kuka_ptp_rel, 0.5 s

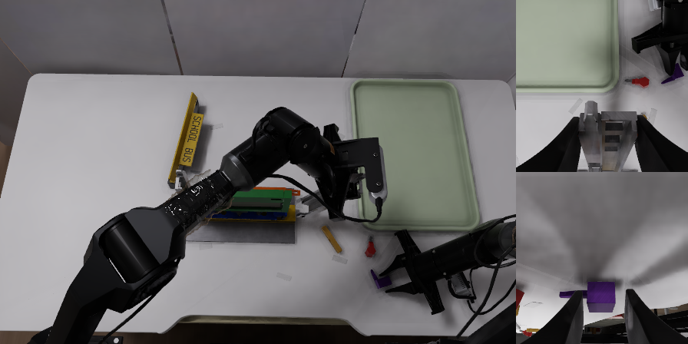R joints -26 114 -33 37 50 10, 162 -273 16, -21 61 -77, -94 -35 -1, 27. L joints -49 129 -124 -22 64 45, 301 -164 206, -1 -55 -84, -100 -1 1, 36. Camera 32 2 929, 37 0 -93, 2 -100 1

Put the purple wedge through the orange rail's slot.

R: PTP_REL {A1 -0.10, A2 0.02, A3 0.09, A4 0.09, A5 -0.10, A6 0.01}
R: GRIP(0.0)
L: GRIP(0.0)
